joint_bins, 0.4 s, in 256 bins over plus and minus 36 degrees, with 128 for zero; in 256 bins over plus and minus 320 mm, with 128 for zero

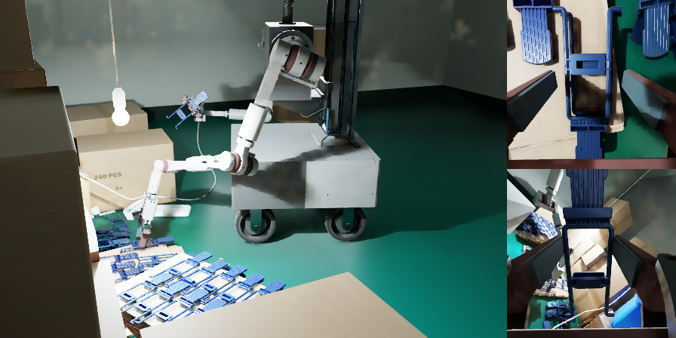R joints 108 -71 -89 -73 118 92 -138, 469 -191 488, 7 98 18, 62 -18 76, 55. L joints -112 -83 145 -65 -6 66 -70, 643 265 61, 28 9 -96, 31 -95 0, 74. Torso joints 43. Base. Head -5 58. Camera 270 1958 975, -4 -94 -34, -100 4 0

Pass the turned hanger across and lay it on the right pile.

128 128 128 128 128 128 128 142 127 133 128 109 125 144 128 245 128 128 128 128 128 128
